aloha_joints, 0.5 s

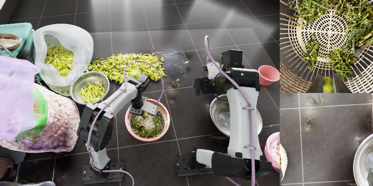R joints -12 75 91 -80 -6 -11, 274 -271 310, 46 0 -89, 1 -100 0, 90. L joints -33 105 82 -68 11 79, 260 19 115, -13 -15 -98, -92 39 6, 10. Camera -81 35 892, 52 -2 -86, -7 -100 -2
[-0.581, 1.838, 1.427, -1.185, 0.197, 1.382, 0.11, -0.209, 1.302, 1.592, -1.392, -0.101, -0.192, 1.00]

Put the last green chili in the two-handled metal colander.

[-0.566, 1.775, 1.453, -1.193, 0.270, 1.326, 0.06, -0.209, 1.302, 1.592, -1.392, -0.101, -0.192, 1.00]
